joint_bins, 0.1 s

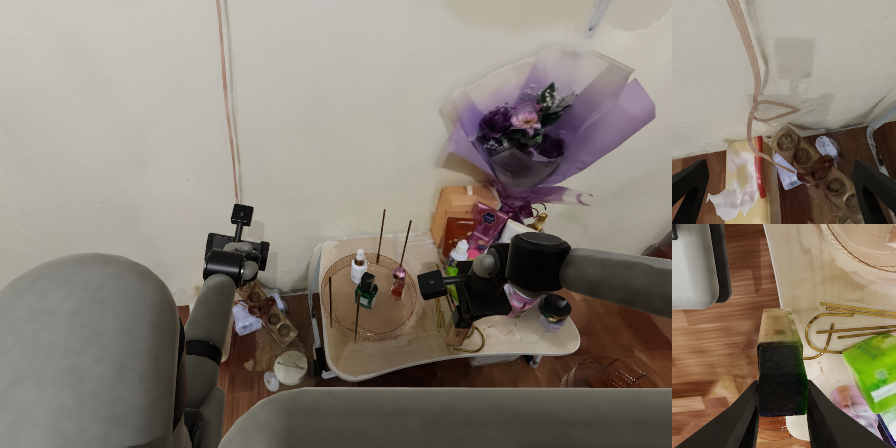R joints -29 62 -62 -127 -24 51 -60, 383 -188 208, 0 1 -100, 100 1 0, 28. L joints 6 15 1 -96 -1 38 0, 588 297 150, 74 16 -66, -1 -97 -25, 89. Torso joints 324. Base. Camera 64 59 777, 70 1 -72, 0 -100 0

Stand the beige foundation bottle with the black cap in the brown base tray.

131 122 125 122 129 149 133 46 128 128 128 128 128 128 128 253 128 128 128 128
